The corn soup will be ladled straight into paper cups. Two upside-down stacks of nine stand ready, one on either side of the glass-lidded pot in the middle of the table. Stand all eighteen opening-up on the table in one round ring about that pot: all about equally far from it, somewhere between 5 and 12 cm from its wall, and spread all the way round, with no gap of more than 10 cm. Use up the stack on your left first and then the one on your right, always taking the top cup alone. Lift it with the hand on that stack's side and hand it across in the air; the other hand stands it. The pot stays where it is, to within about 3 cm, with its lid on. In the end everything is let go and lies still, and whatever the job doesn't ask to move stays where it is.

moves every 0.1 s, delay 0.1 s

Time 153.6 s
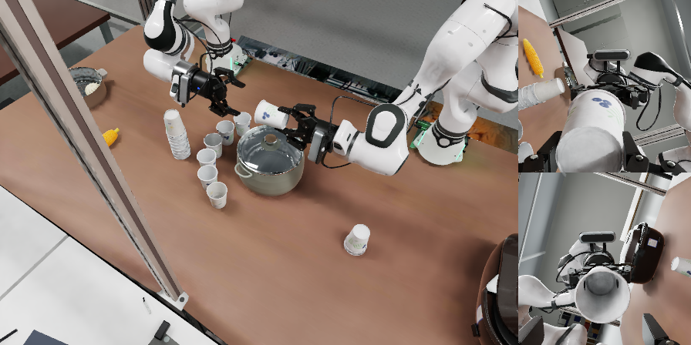C553 R492677450586503449481594472089e455608583 L513679437415503552514405529056e652607456

R501503486497501498500 L479498499501501503490
R500503486 L484500497
R500503487 L485501496
R500504488 L486501497
R500504492 L486501497
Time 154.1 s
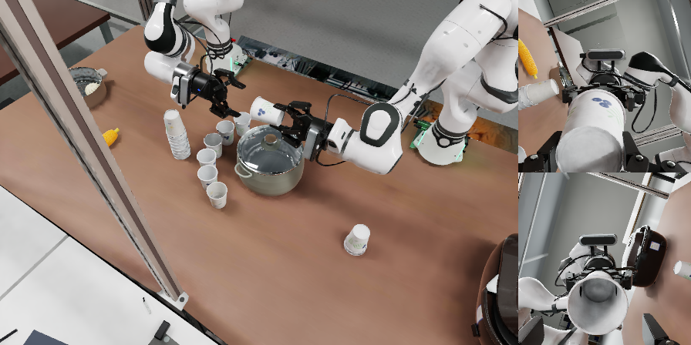C553 R492678447585500448482594471089e455609581 L511678438415502552515406529056e650607455

R499502495 L487502497
R498499498 L490502497
R498497501 L495501498
R497496502
R498496503 L502498500
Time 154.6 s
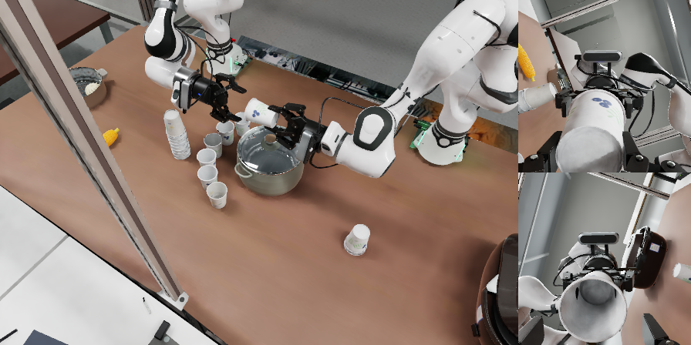C553 R492679445585500448482594470089e456611578 L507680437415500553517406528056e647609452

R499497503 L503497500
R500497503 L504497501
R501497503 L504497501
R501497503 L504497501
R500497503 L504497501
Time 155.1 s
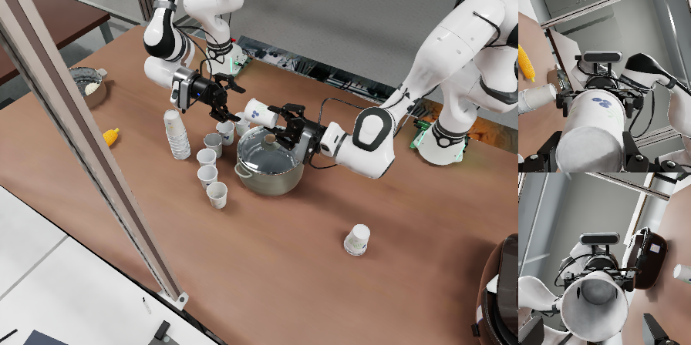C553 R492679445585500448482594470089e456611578 L507679437415500553517406528055e647609452

R500498503 L504498502
R499499503 L503498502
R500501503 L503499502
R500502503 L503500502
R500503503 L503501502
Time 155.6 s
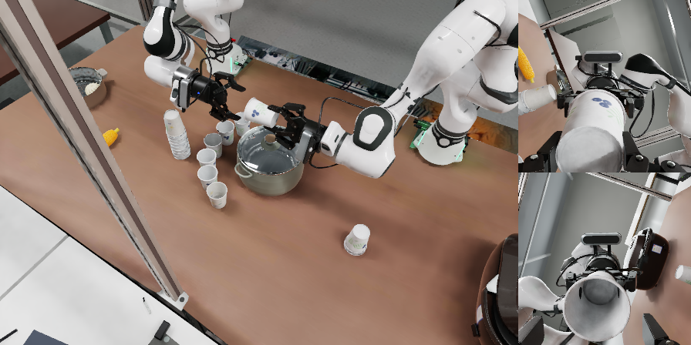C553 R492678445585499448482594469089e456610579 L507679437415500553517406529055e648609452

R500502503 L503501502
R500502502 L503501501
hold
hold
hold
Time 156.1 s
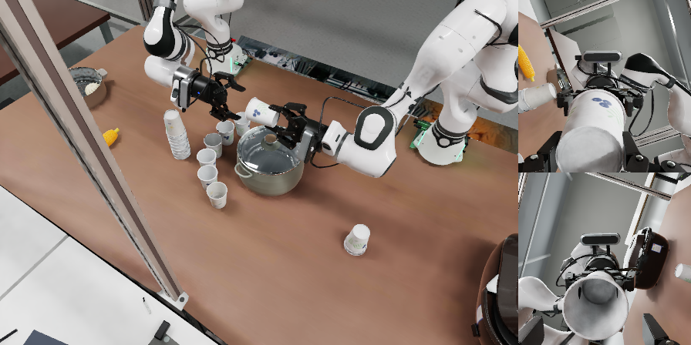C553 R492678446585499448482594470089e456610579 L508679437415500553517406528055e648609453

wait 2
R505500496
R510499493
R514499489
R516498486
R517497483
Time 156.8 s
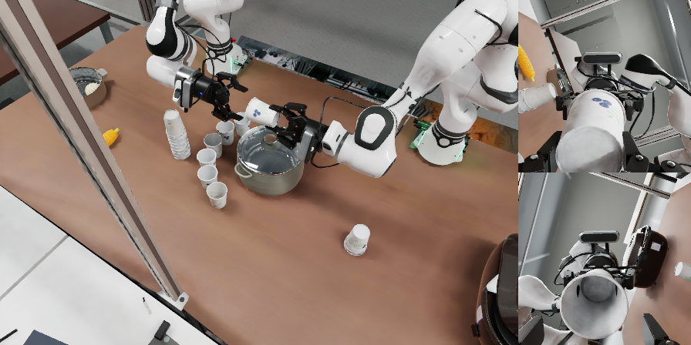C553 R495678446586500448482594470089e456610579 L508679437415500553517406528055e648609453

R517497481
R515498480
R514500480
R510502482
R507503483
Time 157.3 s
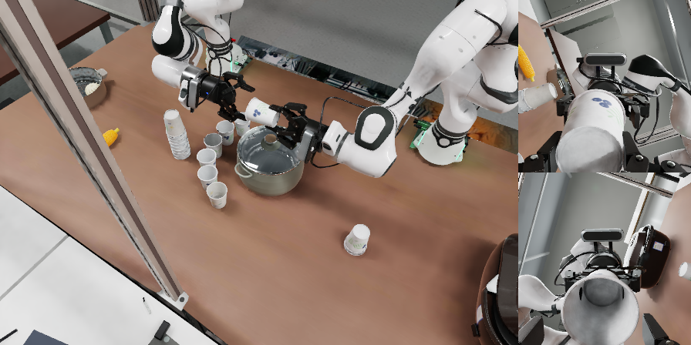C553 R500677444586500448482593470089e457610579 L508679437415500553517406528055e648609453

R504504484
R503504484
R503504484
R503504484
R503505486
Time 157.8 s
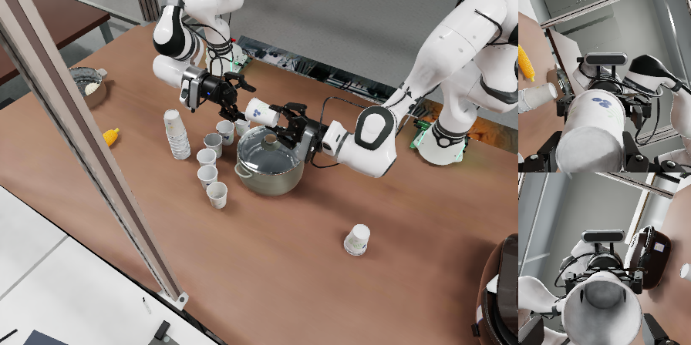C553 R500677443585500448482594470089e458611578 L508679437415500553517406528055e648609453

R502505490
R501504494
R499501498
R498498501
R498496503
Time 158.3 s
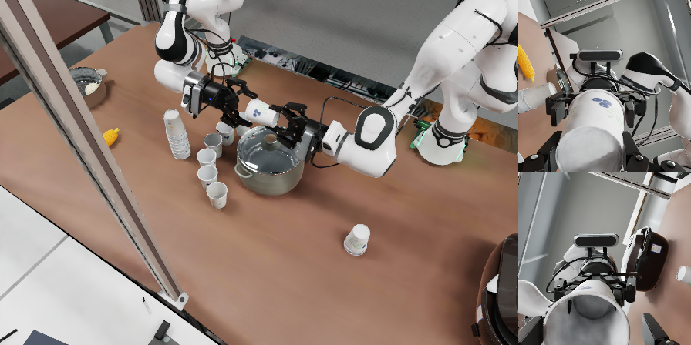C553 R501679439585501448481594471089e459612575 L508679437415500553517406528055e648609453

R499496504
R500496504
R501497504
R500497504
R500497504
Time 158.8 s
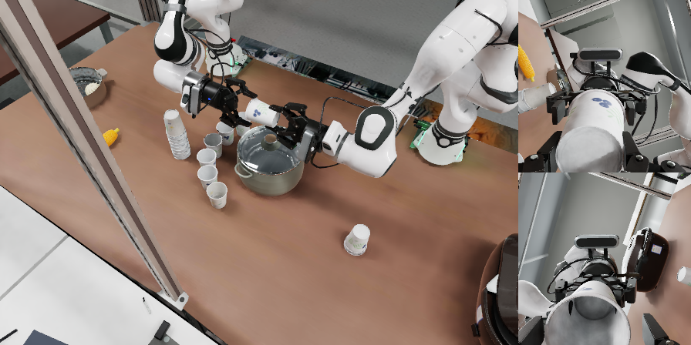C553 R501678439585500448482594470089e459612575 L508679437415500553517406528055e648609453

R500498504
R500498503
R499498503
R499499503
R499500503
R499501503
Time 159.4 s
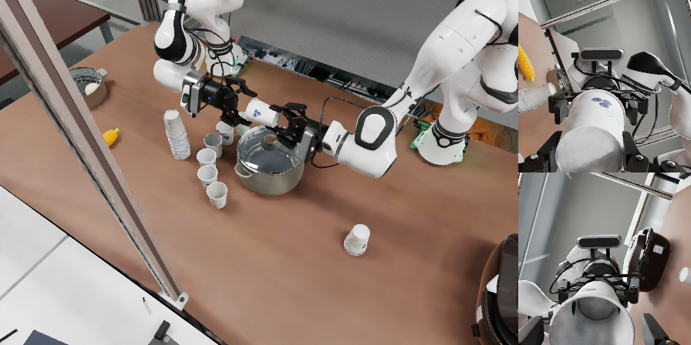C553 R501678440585500448482594470089e459612576 L508679437415500553517406528055e648609453

R500501503
R500501502
hold
hold
hold
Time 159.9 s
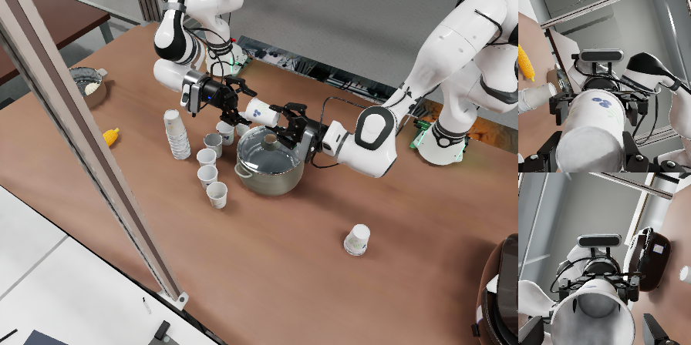C553 R501678440585500448482594470089e459612576 L508679437415500553517406528055e648609453

R500501500500500501460
R500501500500500501460
R500501500500500501460
R501501500500500501460
R501501500500500501460
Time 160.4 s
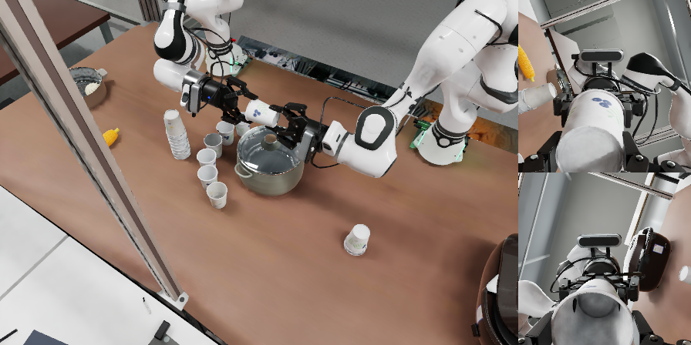C553 R500678440585500448482594470072e459612576 L508679437415500553517406528055e648609453

R501501500500500501460
L499500500500500500534
L499500500500500500534
R493501505 L506500496500500500534
R485501509 L514500491500500500525
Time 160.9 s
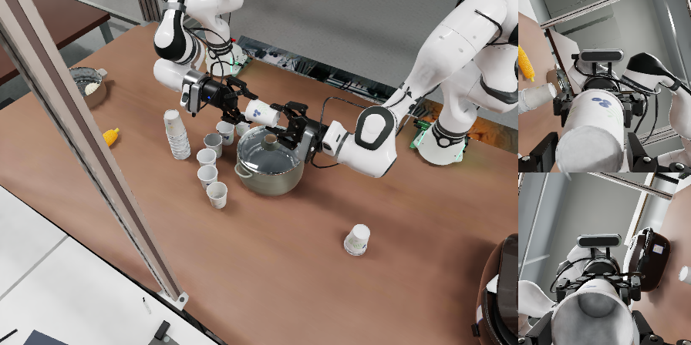C553 R500678440585500448482594471072e458611578 L508679437415500553517406528078e649609452

R480507528504502502490 L531504480499500498511
R476512545508504504490 L547508471497500496500
R482515556514508507490 L560516465493500490500
R490513561520511509490 L567519462490500484500
R500510560523514510490 L565520466488500478500
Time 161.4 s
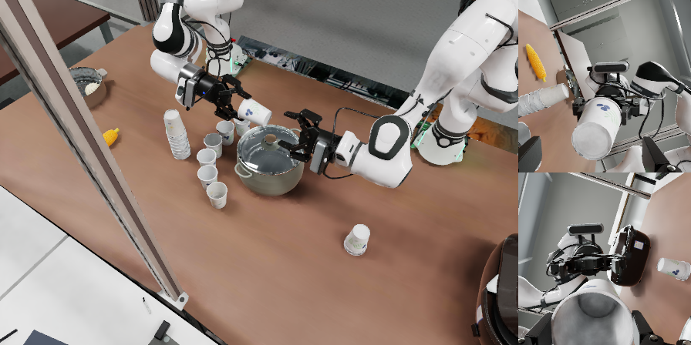C553 R493685451581514443472594484072e455607588 L520683424415508552511406533089e652608452

R507509558525514510490 L560520469486500475500
R509510555525514510490 L554522471484499473500
R508514551525514510490 L551525472483499473500
R506517547525515510490 L550528472483499473500
R506520545525515511490 L550530470483499474500
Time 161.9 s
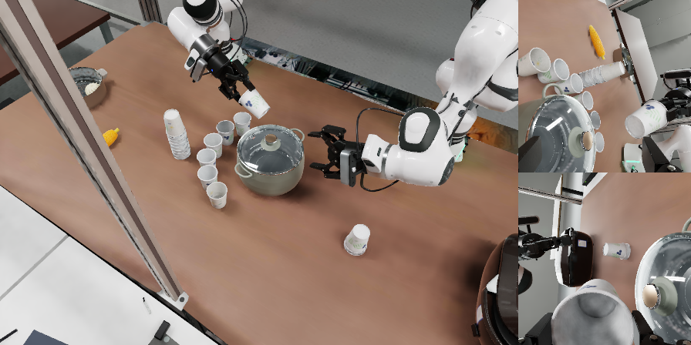C553 R495691471563547438456587522072e448602611 L539692411424544548482415550089e660604457

R507521541525515510490 L550531468483499474500
R507515529518511507490 L536522478488499482500
R506515527516511506490 L535521477488499481500
R500513520513508504490 L525515485492499487500
R498516523516510505490 L530520480489499483500
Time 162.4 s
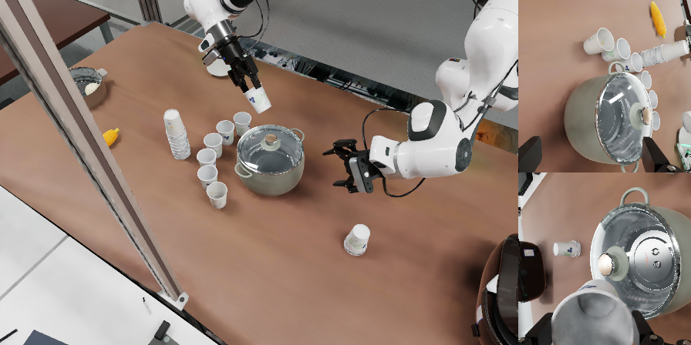C553 R499697483547568444451573548072e449602621 L552701402439569539462432562089e662603459

R497513519513508504490 L522513485492500488500
R500518526517511506490 L529518479489500484500
R503523533522513508490 L534524474487500481500
R503528540526515510490 L539531468484499476500
R502531542528517512490 L540535467483499475500
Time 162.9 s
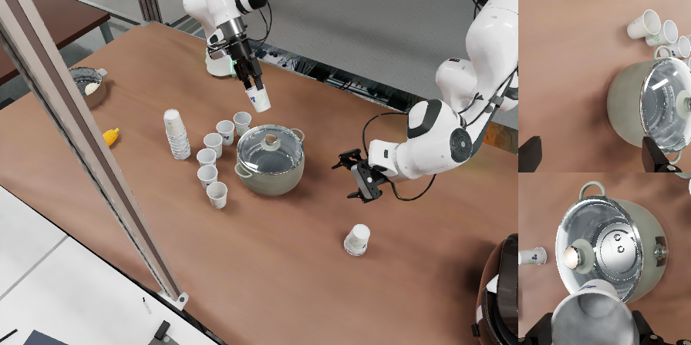C553 R501703492533583455452556567072e455603626 L562709394456585528449451571089e662603459

R500532541528517513490 L538539467483500474500
R499533537529518513490 L535545470484500475500
R500531533529518512490 L532549472484500475500
R502532527527517511490 L527553475486500478500
R504535522525515510490 L523555479488501481500
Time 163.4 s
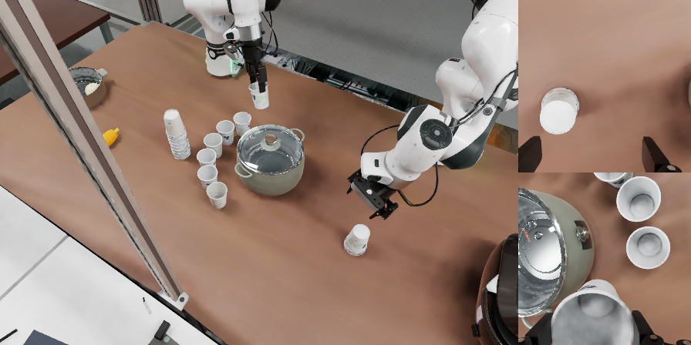C553 R501714510509597479461523589072e463603627 L577723382487599509438485577089e659605455

R506540514521512507490 L517553485491501486500
R507543510518510505490 L513549488493501490500
R506538503514507502490 L509539493496501494500
R504532500511506501490 L506530496497501496500
R504520496508504500490 L505518497498501498500
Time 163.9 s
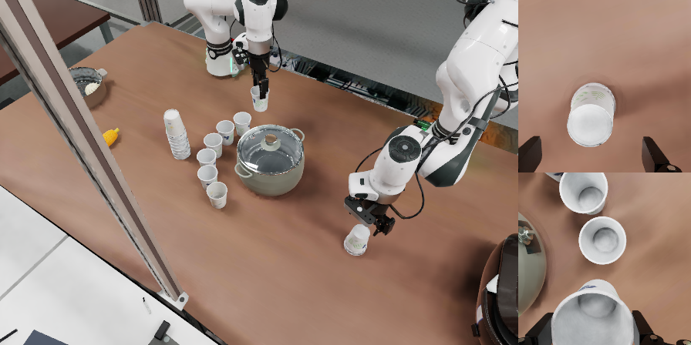C553 R502728516500600496469504595072e465603618 L581740378499600502437498578089e653608449

R503511493505503499490 L504510498
R504506493504503499490 L504505498
R503503493504503499490 L504503499
R503503493504503499490 L504503499
R503503494504503499490 L504503499
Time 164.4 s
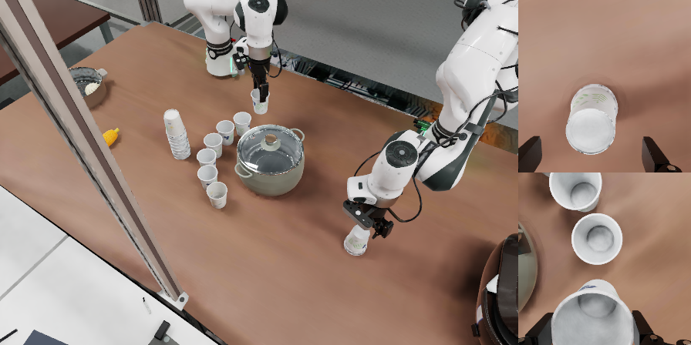C553 R503729516500600497470503595072e465602614 L581742378500600501437499578089e652609448

R502504495504502500490 L504503499
R502504497504501500490 L503502500
R502503499 L502501501
hold
hold
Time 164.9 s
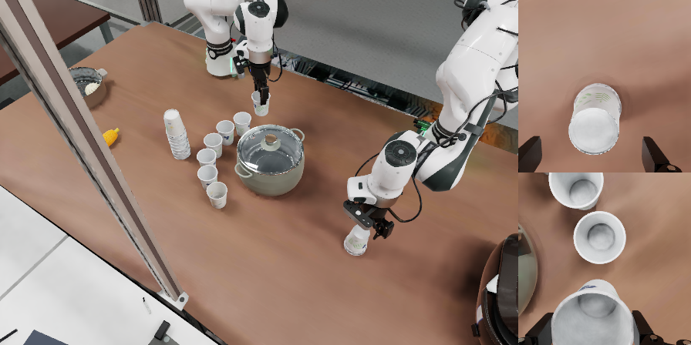C553 R504731514501600501471500596072e465603610 L582742378500600500438500578089e652609448

R499498502
R498497502
R498497502
R498497502
R498497502
R498497502
R498497502
R498498502
R498499502
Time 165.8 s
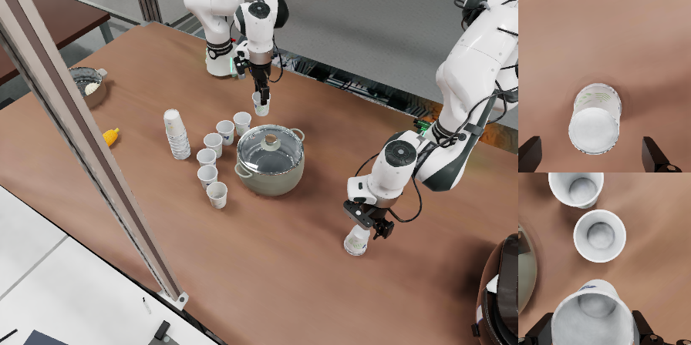C553 R504730514501600501471500596072e465603609 L582742378500600500438500578089e652609448

R498500502
R499501502
R499502503
R499502502
R500502502
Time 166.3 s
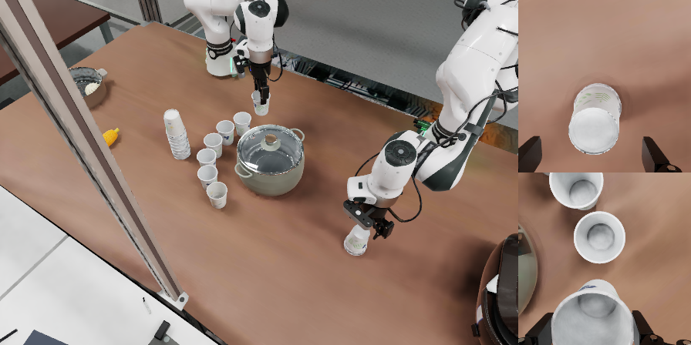C553 R503730514500600501471499596072e465603610 L581742378500600500438500578089e652609448

hold
hold
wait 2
R502508499 L501503500
R502516500 L501505500
R502530501 L501509500
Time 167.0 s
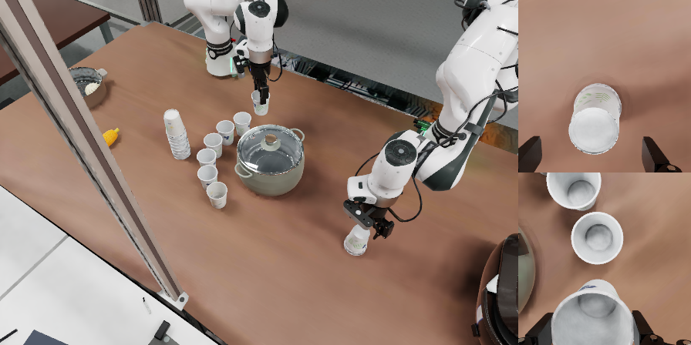C553 R503731515500600500471500596072e465603610 L582742378500600500438500578089e652609448

R503543501 L500513499
R505549500 L499517498
R507552499 L498521497
R508546498502501498490 L497523496
R508539496502501497490 L497525496
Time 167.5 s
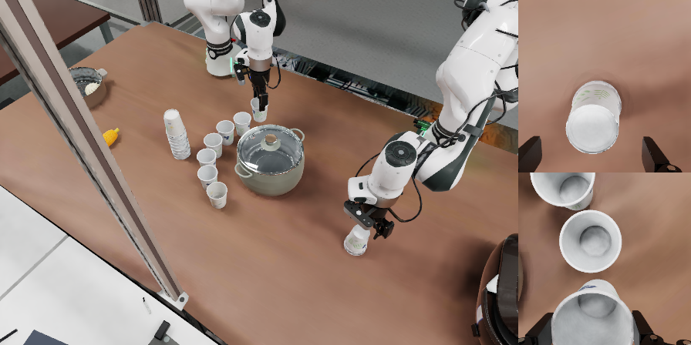C553 R502744517498600498471501596072e464603604 L583745379500600500438500578089e651609447

R507530496502501497490 L496525495
R505524495 L496524495
R503521495 L496522495
R501520495 L496520495
R501520495 L496517495
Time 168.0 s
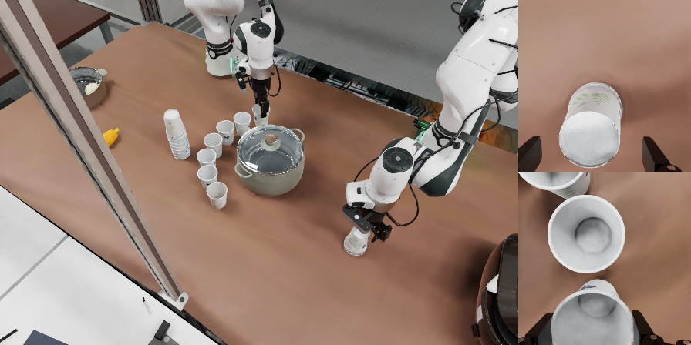C553 R503750517499600498471501596072e463605596 L582751379500600500438500578089e649611445

R501521495 L496515495
R502518496 L497513495
R503515496 L497511495
R503512496 L497510495
R503510496 L497509495
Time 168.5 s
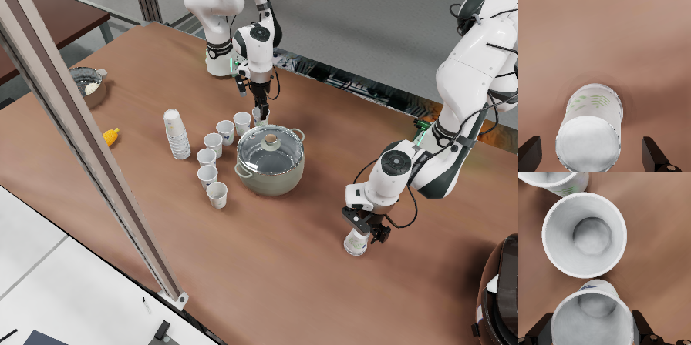C553 R503753517500600499471501596072e463605593 L582753379500600500438500578089e648612444

R502509495 L497509495
R502509495 L497508495
R503508496 L497506496
R503506496 L497503496
R504503496 L497500496
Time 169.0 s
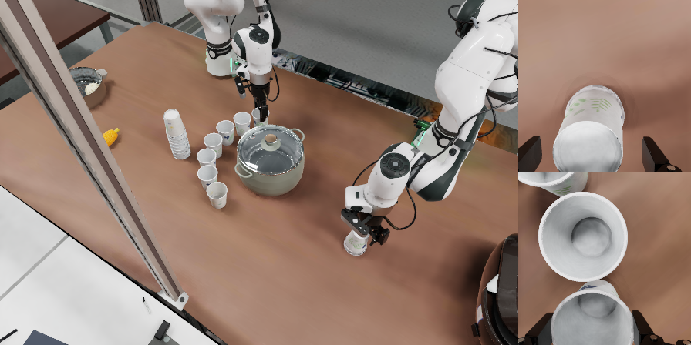C553 R503755516500600499472501596072e462606591 L582755378500600500438500578089e648613443

R503501497 L497498497
R503501497 L499498499
R503501497
R503501498 L501499502
R503501498 L501499502
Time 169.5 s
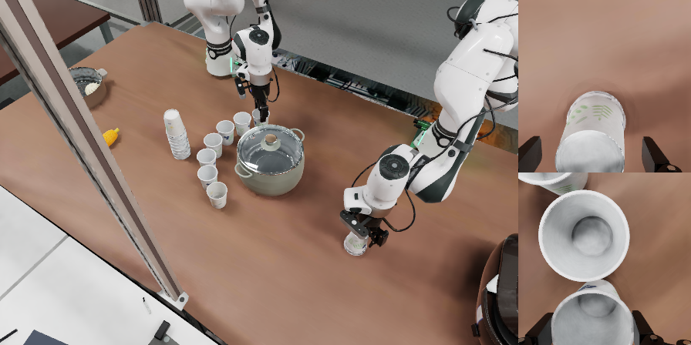C553 R503755516501600499472501596072e462606590 L581755377500600500438500578089e647613442

R502501498 L501499502
R502501498 L502499502
R502501499 L501499501
hold
hold
hold
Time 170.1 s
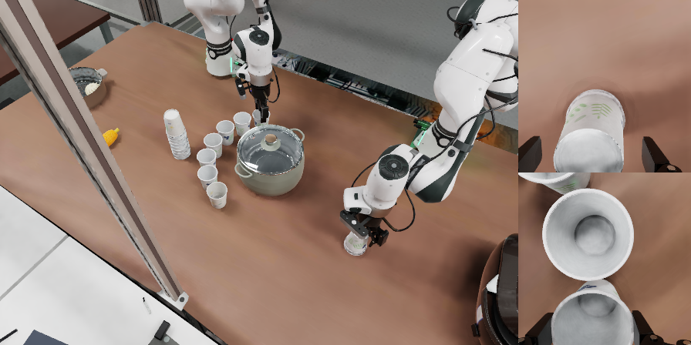C553 R504755515501600499472501596072e462606589 L581755378500600500438500578089e647613442

R501501501500499500517 L501499500500500500460
R501501501500499500517 L501499500500500500460
R501500501500500500517 L501499500500500500460
R501500500500500500511 L500499500500500500460
R500490499 L500499500500500500460
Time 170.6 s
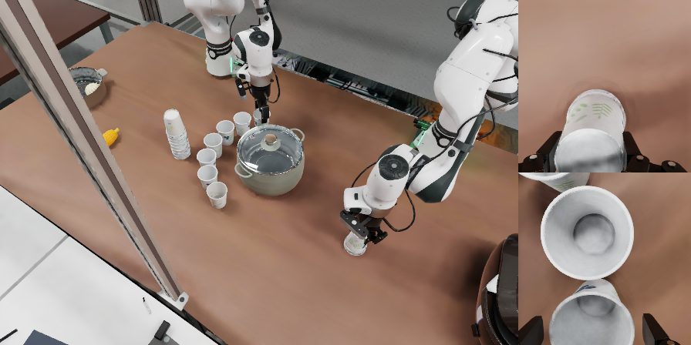C553 R504756516501600500471500596089e462606589 L582755378500600500438500578056e647613442

R499480499 L500499500500500500460
R498459498498499500500 L500489501500500500460
R496440499497498499500 L500480501
R492426494490494497500 L500456501
R488419491483490494500 L501435501
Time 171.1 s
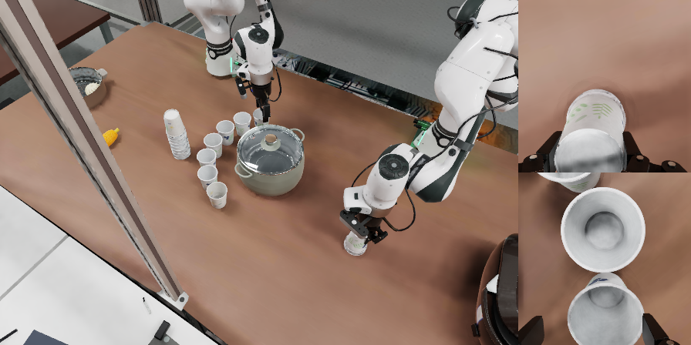C553 R506747511505600498470503595089e462605595 L581752377501600501438500578056e649612444

R485425489477488492500 L496417506501500503490
R481436491475486491500 L492407512502500505490
R479446490473486490500 L479415524507500513490
R479453488473486489500 L468427535512500520490
R480457485473486489500 L460444540515502526490
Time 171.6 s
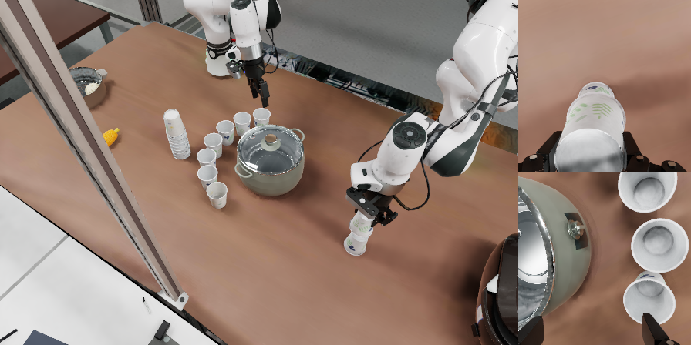C553 R503724501521593471457535583089e461602614 L577721380494600504436493577056e657605454

R482458483474486488500 L458456540517502528490
R484458480474486488500 L456463538517502530490
R487458479474486487500 L456466537517501530490
R490459479475486487500 L456467537517501530490
R496463484480489490500 L471477526511501522490
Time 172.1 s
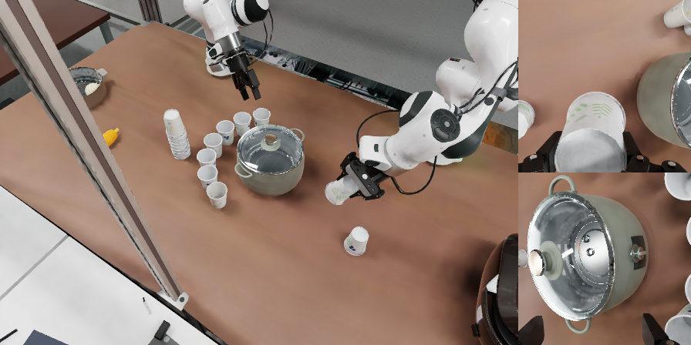C553 R496713491540577450452564560089e452602617 L560705395460588526446455571056e662603460

R497459478478488488500 L471476526511500522490
R498456474476487486500 L467474530512499525490
R499452469474485484500 L461471536515499529490
R496450464472485483500 L458472539515499530490
R495451461472486484500 L456473539515499530490
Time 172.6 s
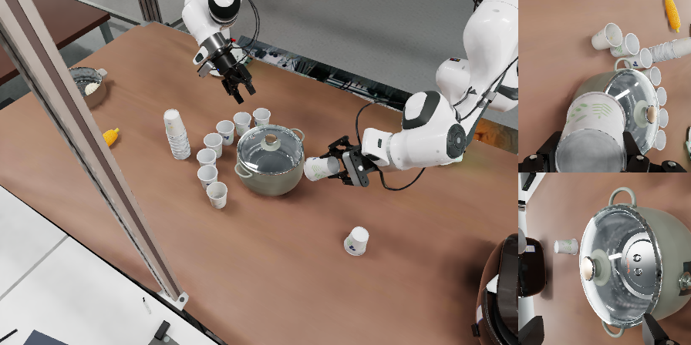C553 R493702480559555441454583532089e446602613 L546695407437566541464428560056e662603460

R496455459472486484500 L454475539515499530490
R495460456473486485500 L453477537515498530490
R495464453473487486500 L451481535516498529490
R494466450473488486500 L450484532516497529490
R495468447475490488500 L449487530515497527490
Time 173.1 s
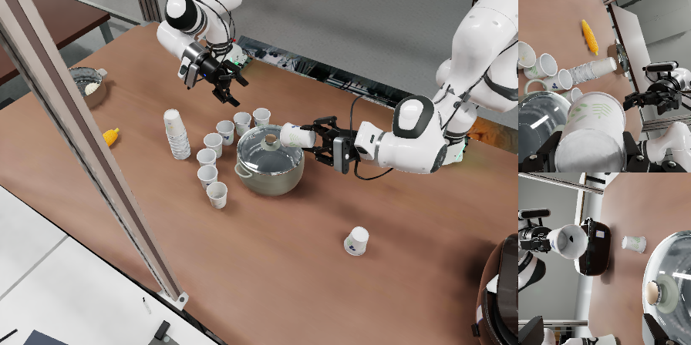C553 R490689467579523442469595495089e447604602 L529683424420529553495409542056e659604459

R496470446477491489500 L449489528513496524490
R500472447482493492500 L452493524510496518490
R503473450485495493500 L454493520506496514490
R506475459489498495500 L461495511503496509490
R507476469492499495500 L467496504502495506490
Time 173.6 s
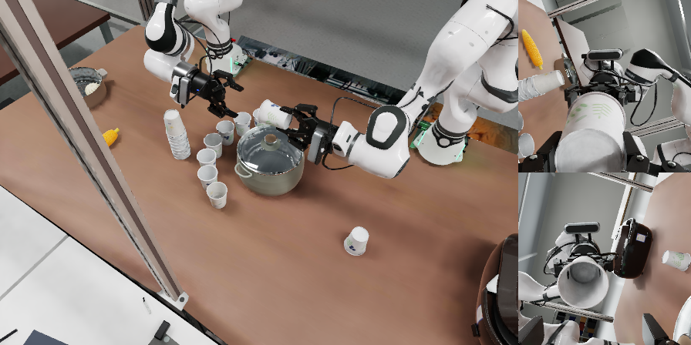C553 R490684451586506449478595476089e457608583 L514679438417504556515405529056e651607455

R505477481493501496500 L477500496501495504490
R502477489495501495500 L484503490500494503490
R499477494495502494500 L488505488499494502490
R498477496496502494500 L490506487499494502490
R498478496496502494500 L490506488499494502490
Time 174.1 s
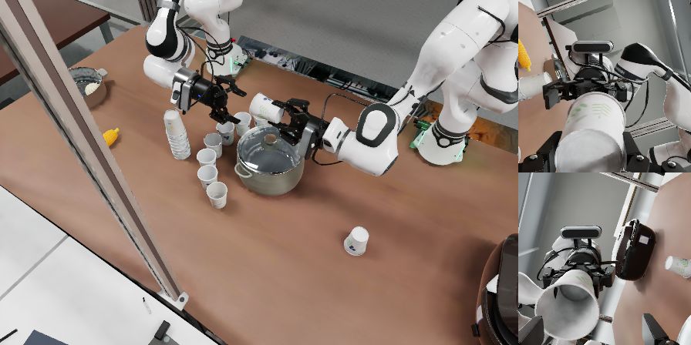C553 R492683447586507450478594474089e459611578 L510677440418502557517405527056e649608454

R498478496496502494500 L490506488499494502490
R498482498496502495500 L492506490499495502490
R498487500497501497500 L494504494500497501490
R499491502 L497501496
R500494503 L499499497
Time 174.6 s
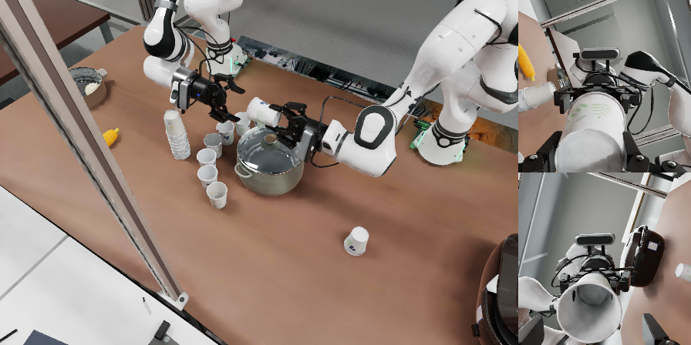C553 R491679445586501448482594471089e459611578 L507679437415501552517406529056e648609453

R501496503 L501498498
R501498502 L502498499
R501500502
R500502502 L501499502
R500503502 L501499502
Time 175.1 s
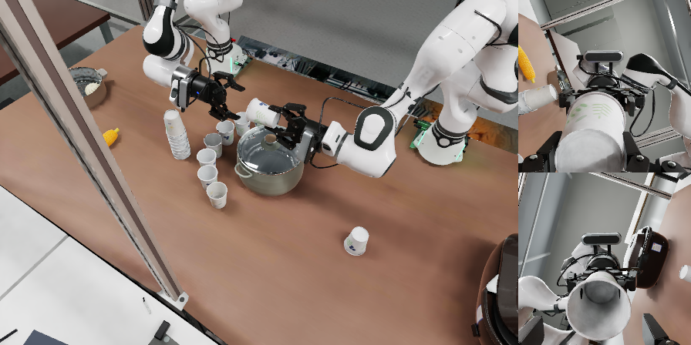C553 R492678446586500449482594470089e458611579 L507679437415500552517406529056e648609453

R500503502 L501499502
R500503502 L502499501
R500502502
hold
hold
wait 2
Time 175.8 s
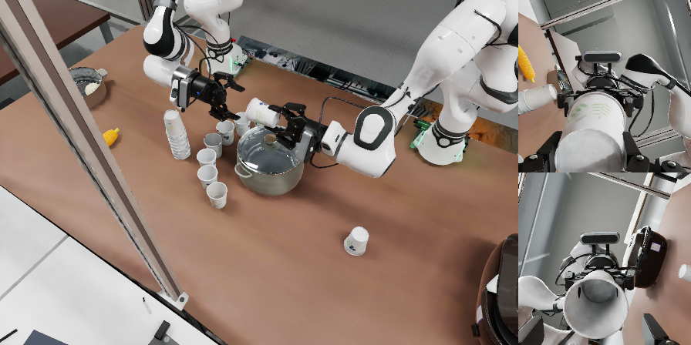C553 R492678446586500448482594470089e458610579 L507679437415500552517406529056e648609453

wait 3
R506501496
R512501493
R517501489
R520500486
R520500484
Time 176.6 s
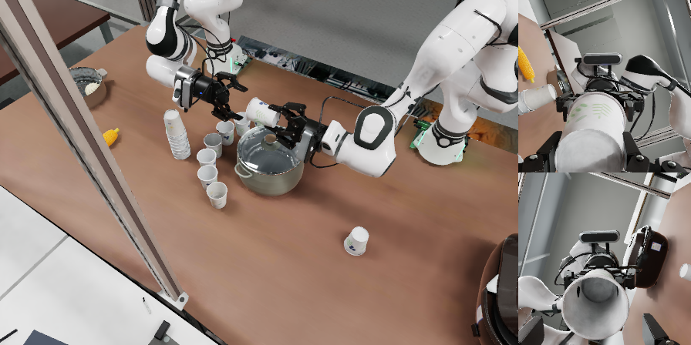C553 R495678446585500448482594471089e459610579 L507678437415500552517406529056e648609453

R519500482 L502501500
R516501481
R513502481
R509504483
R505505484
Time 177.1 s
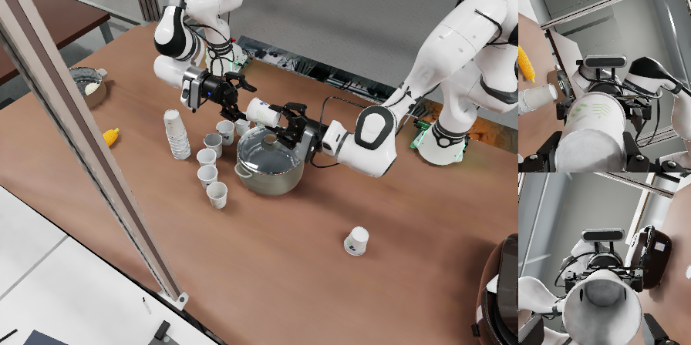C553 R501677444585499448483594470089e460610579 L508679437415500552517406529056e648609453

R503507485
R502507485
R502507486
R502507486
R502507487
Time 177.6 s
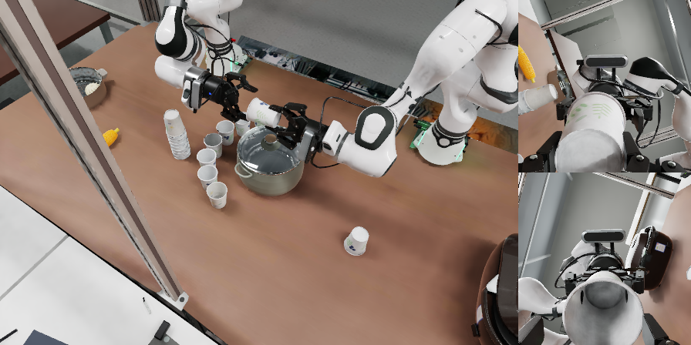C553 R501677443585499448482594470089e461611578 L508679437415500552517406529056e648609453

R502506491
R501504495
hold
R499497502
R498495503
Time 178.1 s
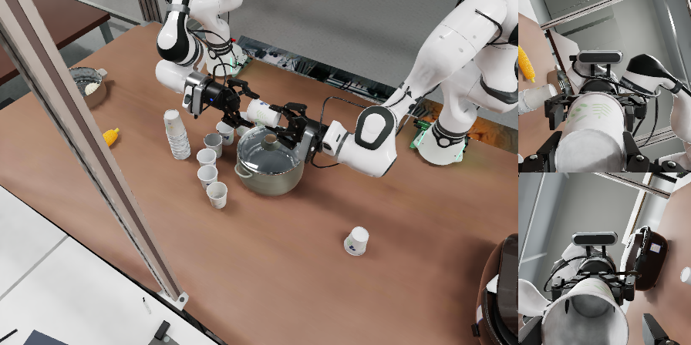C553 R502679439585501448481594471089e463613575 L508679437415500552517406529056e648609453

R498496504
R499497504
R500498503
R500498503
R500499503
